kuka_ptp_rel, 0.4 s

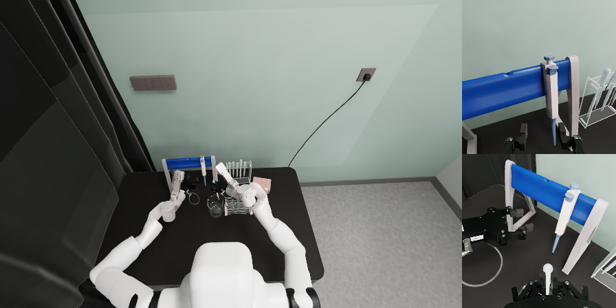R joints 48 14 -37 -100 52 68 -12, 542 52 282, 62 60 -52, 69 -72 0, 7. L joints -45 53 55 -103 -68 17 24, 607 186 238, 92 -29 -27, -30 -95 0, 44. Camera -87 -31 1228, 66 0 -75, -2 -100 -1

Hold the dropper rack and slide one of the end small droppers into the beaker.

R: PTP_REL {A1 1.46, A2 -0.91, A3 -2.65, A4 0.03, A5 6.80, A6 -0.70, A7 -7.40}
R: GRIP(4.5)
L: PTP_REL {A1 0.11, A2 -0.07, A3 -0.17, A4 0.15, A5 0.27, A6 -0.03, A7 -0.10}
L: GRIP(45.8)
